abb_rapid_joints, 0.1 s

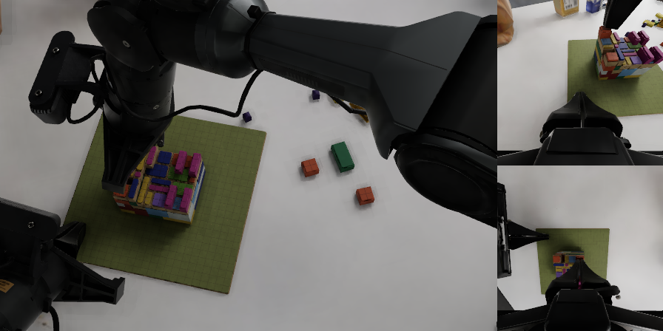R joints 59 126 -98 7 58 -23, 328 43 76, 6 18 -98, 88 -47 -3, 0. L joints -32 103 -15 1 -43 2, 271 132 13, 62 -40 -68, -54 -84 0, 0. Camera 8 -3 688, 39 -9 -92, -27 -96 -2
T_ROB_R: MoveAbsJ [58.7,126.0,-97.8,6.7,58.1,-22.6], vmax, fine, tool0;
T_ROB_R: g_MoveTo 0.0;
T_ROB_L: MoveAbsJ [-32.0,103.2,-15.1,1.0,-42.7,1.6], vmax, fine, tool0;
T_ROB_L: g_MoveTo 0.0;

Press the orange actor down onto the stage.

T_ROB_R: MoveAbsJ [58.6,126.8,-96.7,7.1,56.4,-23.5], vmax, fine, tool0;
T_ROB_L: MoveAbsJ [-31.9,102.9,-15.4,1.1,-40.3,1.4], vmax, fine, tool0;
